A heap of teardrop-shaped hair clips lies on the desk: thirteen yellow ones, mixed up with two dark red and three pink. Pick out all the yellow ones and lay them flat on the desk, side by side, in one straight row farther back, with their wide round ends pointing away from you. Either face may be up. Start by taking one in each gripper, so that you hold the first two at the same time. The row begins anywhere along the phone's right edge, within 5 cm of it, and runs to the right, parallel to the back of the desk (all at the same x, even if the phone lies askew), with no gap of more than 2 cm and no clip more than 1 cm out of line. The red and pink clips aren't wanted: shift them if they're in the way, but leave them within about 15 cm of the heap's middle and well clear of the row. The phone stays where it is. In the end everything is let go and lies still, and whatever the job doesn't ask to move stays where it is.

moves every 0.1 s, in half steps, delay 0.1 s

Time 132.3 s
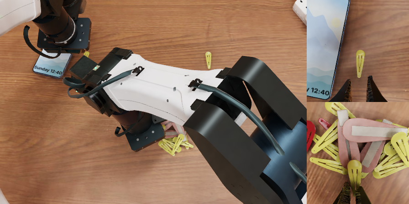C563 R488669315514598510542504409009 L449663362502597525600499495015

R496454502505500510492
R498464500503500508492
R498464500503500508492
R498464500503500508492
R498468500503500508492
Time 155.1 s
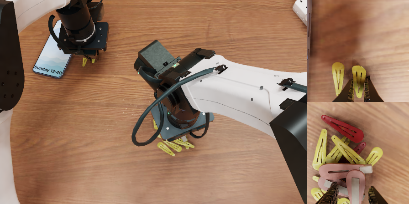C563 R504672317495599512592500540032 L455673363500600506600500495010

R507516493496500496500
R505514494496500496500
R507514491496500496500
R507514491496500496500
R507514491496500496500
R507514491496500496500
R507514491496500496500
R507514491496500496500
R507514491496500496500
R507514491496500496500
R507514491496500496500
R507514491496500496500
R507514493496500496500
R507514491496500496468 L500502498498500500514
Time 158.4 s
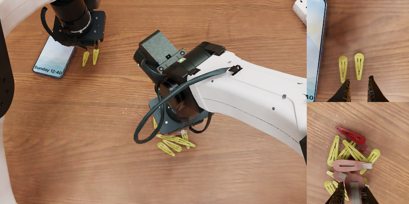C563 R502663318489598518591503540019 L456663365502599514600499495017

R506504498
R506504498
R504504498
R502502498
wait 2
R528502496498500498490
R554502496
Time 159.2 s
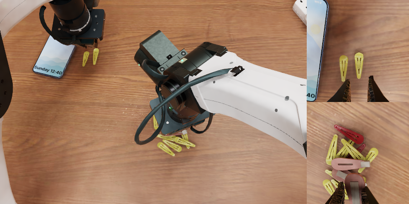C563 R503663317490598518591502541019 L456663365502599514600499495017

R572512496496500496490
R574520498
R544534498494496498490
R514538501494496498490
R492536505496496500490
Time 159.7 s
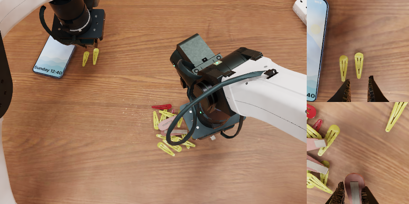C563 R517666317494599516592499539019 L456663365502599514600499495017

R492542501492498499490
R494542497490498499490
R494536498492498499490
R492528501494498500490
R492522501
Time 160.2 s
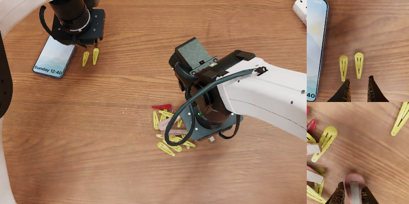C563 R517671317496599513591498540019 L456663365502599514600499495017

R492518501496500502514
R492518501496500502508
R492518501496500502506
R494514498
R494506498
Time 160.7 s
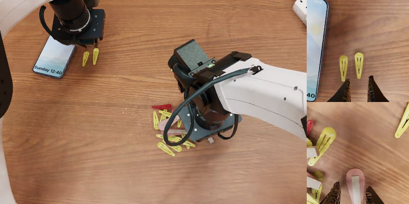C563 R516673317496599512591499541027 L456663365502599514600499495017

R496502500
hold
hold
hold
R495480508506500503500
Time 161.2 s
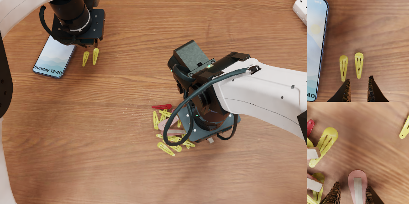C563 R516673317495599512591500541027 L456663365502599514600499495017

R491458515513500507500
R491438517517500511500
R489418517521500514500
R495428518517508511500
R503450518508514505500
R513464539502530502500
R518458567502542502500
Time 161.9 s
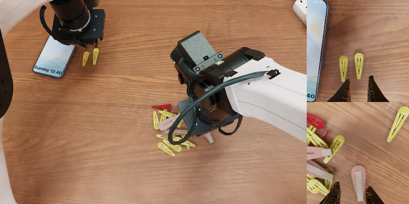C563 R516664319491598518593501537027 L456663365502599514600499495017

R519466583502548502509
R522480574502546500509
R523488560502540498505
R520498547502534498500
R515504539504528498500
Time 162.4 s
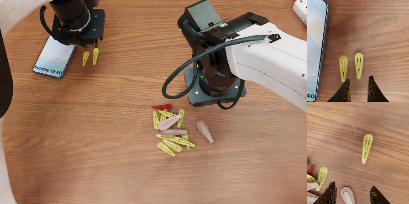C563 R518662331495598518599503513035 L456663365502599514600499495017

R515508531502524498500
R511504531504522498500
R509500533506520498500
R507498534508518497500
R509498531508516499500
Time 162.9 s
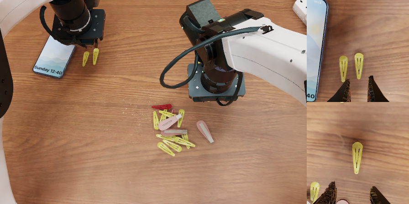C563 R520667333498599516600502503035 L456663365502599514600499495017

R509498531508516499500
R508496529506514498500
R506494526506510498500
R506488524508508497500
R506486522508506497500
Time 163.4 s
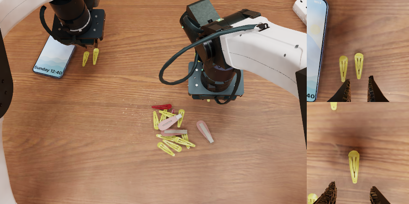C563 R520669335498599516600502498035 L456663365502599514600499495017

R506486520508506497500
R506486520508506497500
R506486520508506497500
R503486518506504500500
R503490512
R502494506
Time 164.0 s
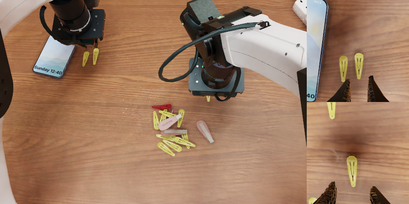C563 R521667337499598519600501496035 L456663365502599514600499495017

hold
hold
hold
R495506512500494500488
R492514521500488500488
R490522523500486500494
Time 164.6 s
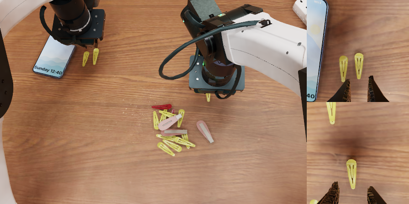C563 R520667340499598521600502496024 L456663365502599514600499495017

R495532506496486496500
R498530494492490497500
R499528492492492497500
R498520494494494498500
R498514494496494498500
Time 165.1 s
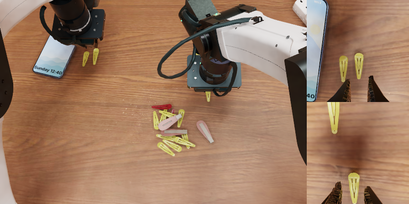C563 R520671341500598519600500499024 L456663365502599514600499495017

R498510494496494500500
R498508494496494500500
R498508496498494500500
R498508496
R498508494
R499514492494498498500
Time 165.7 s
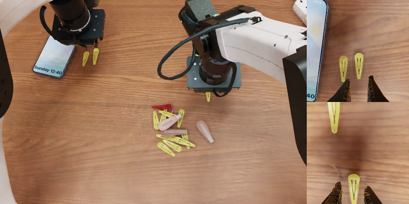C563 R520671341500598518600500501024 L456663365502599514600499495017

R499518490494498498500
R499520490494500498500
R499512492
R498506494
R498504496
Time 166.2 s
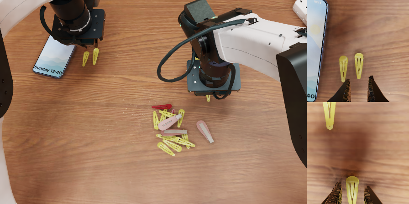C563 R521674340501599516600499502024 L456663365502599514600499495017

R498504496
R498504496
R498504496
R498504496
R500504496
R500504496
R500504496
R500504496
R500502496
R502504498
R502502498
R502502498
hold
R502502498
hold
R500502498
R500502498498500500476
R502502498498500500476
R504502498500500498490
R504502498500500498490
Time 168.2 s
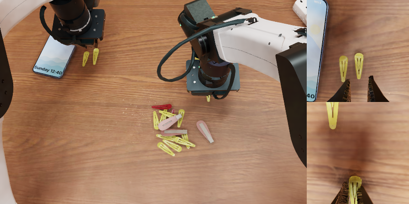C563 R520674340500599516600500502011 L456663365502599514600499495017

R504502498500500498490
R500480504506500502490 L514496479498508500540
R499458510512500503490 L529492460498518500540
R499438512514500505490 L541488436498524500526
R497418514519500507490 L552480420500530500508
R497414514521500508490 L545468438506526498500
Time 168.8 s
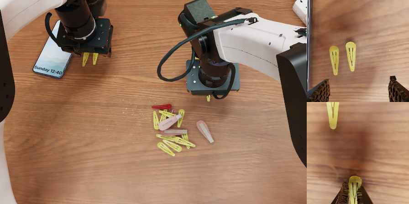C563 R520672340499599516600500502011 L460665357501600510599500487063

R498422522519500507490 L543466440506524498500
R500438524512502503490 L545476434504522498500
R500446528508502503490 L548484428502522498500
R501446556510504503490 L550484424502522498500
R506456574506504502490 L550484424504522498500
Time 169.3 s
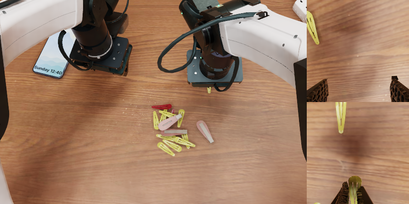C563 R520664343498598520600502501011 L470663345503599510596500473063

R507468584504504500490 L550484420504520498500
R508494578502504500490 L550484420504520498500
R506512572 L548486420502518498500
R507526566502502500490 L548488420502516498500
R506512546 L546490420502516498500
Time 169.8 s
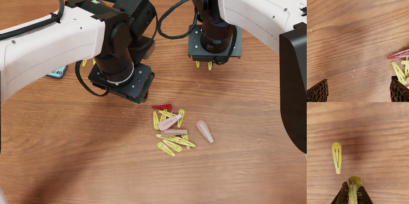C563 R521668357500599517600500496011 L481662330505599509591500458063

R502492530 L546492420502516498500
R499472518506498502490 L540492426502516498500
R497468518508496501490 L536500431502516498500
R497472514506496502490 L531506437502514498500
R499476512506498502490 L525508444502512498500
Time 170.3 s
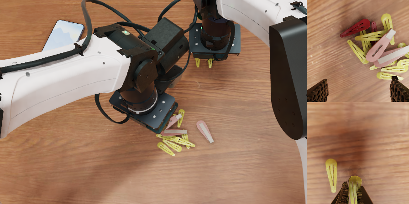C563 R522670359501599516600500496011 L492663316506600508584499446063

R499478512506498502490 L516506455502510498500
R501482508 L511504463502508498500
R501484508 L507504467502508498500
R500484506 L506504469502508498500
R498486504 L504506472502506498500
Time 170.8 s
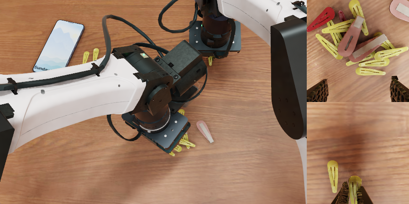C563 R522669360500599517600500497011 L496665310507600507580499440063

R498486504 L502506476502506498500
R498488502 L500504476502506500500
R498488502 L500506476500506500500
R498488502 L500506476500506500500
R498492502 L496506480
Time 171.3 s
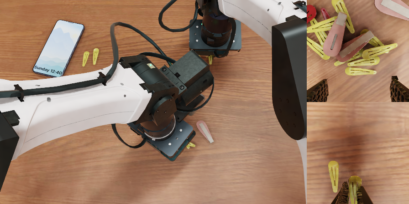C563 R522668360500598518600500497011 L498666307508599507578499437063

L493506483
L491506485
L489506485
L491500489
L498494496
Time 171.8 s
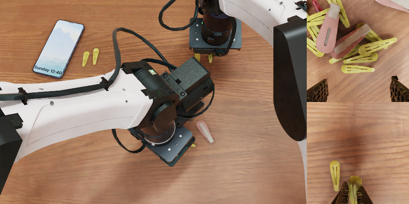C563 R522667361500598518600501497011 L497668305506600506577499436063

L502490500
L502492502
hold
hold
hold
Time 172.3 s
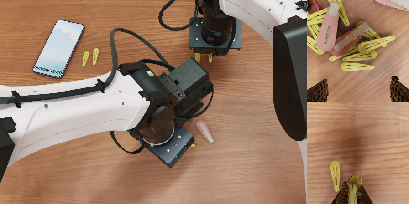C563 R522667361500598519600501497011 L497667305508599507577499436063

R500510500 L507510507500500500490
R500516502 L513518515500502500490
R500520502498500498490 L516524519500502502495
R500526502 L509532511497502506500
R500532502496500498490 L505532508495500506500
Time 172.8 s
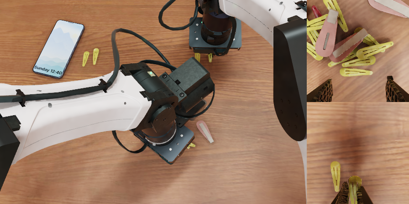C563 R522667361500598519600501497011 L498669306508599507577499436054

R500538500494500498490 L505526510497502506500
R500538500494500498490 L505520510
R500546498492500497490 L507514511
R502554496492500497490 L507510511
R502558494492500497490 L507510511
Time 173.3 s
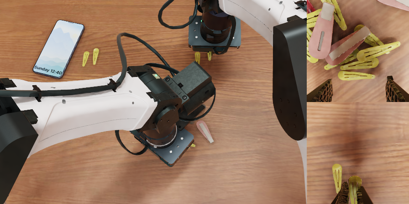C563 R521667362500598519600501497011 L498671306506600506577499436054

R503552494492500497490 L507510511
R505550490490500497490 L507510511
R505548488490500497490 L507506509
R503546490490500497490 L505502510
R503544490492500497490 L502500506
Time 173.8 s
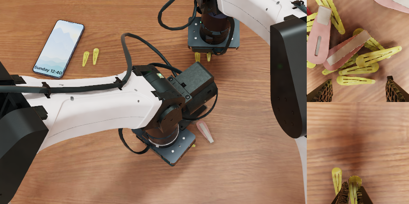C563 R521668363499598520600501497011 L499672306505600505576499436054

R503544490492500497490
R503536490492500497490
R503522492
R504510496
R502502498
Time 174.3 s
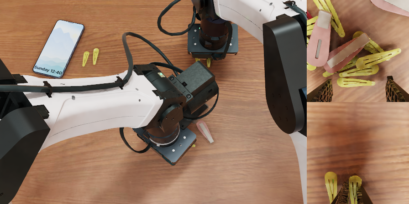C563 R521674361501599516600500497011 L499672307505600505576500435054

hold
hold
R502500498500500500514
R502500498500500500507
hold
hold
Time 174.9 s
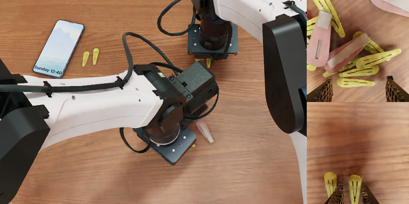C563 R521674361501599516600500497018 L499672307505600506576500435054

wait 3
R498480502504500502500 L498500502
R498464506508500503500
R497460508510500503500
R497446510512500503500
R495436512514500505500
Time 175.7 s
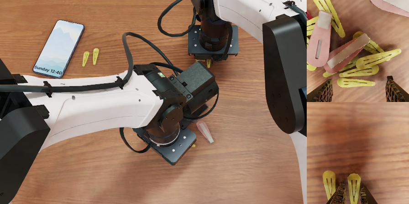C563 R521673361501599516600500497018 L499672307505600506576500435054

R497432512514500505500
R497438510512500505500
R497446508510500503500
R498454504508500503500
R498458504508500503500 L496504500498498502500
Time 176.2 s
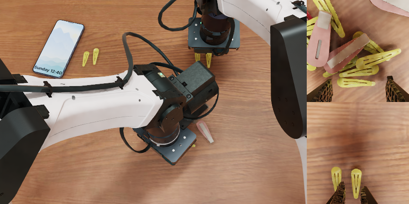C563 R521668362500598520600501497018 L499672307505600506576500435054

R498458506508500503500 L496510498496498502500
R498462506508500503500 L494516497496498504500
R498466504506500503500 L494512497
R498466504506500502500 L496506498
R498470504506500502500 L496502500
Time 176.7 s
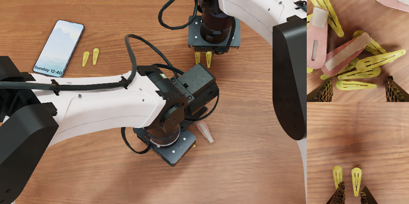C563 R521666363499598522600502497018 L499674306504600504576500435054

R498482502 L496502500
R500492502 L496502500
L496502500
L496502500
L496502500
L496502500
L496502500
hold
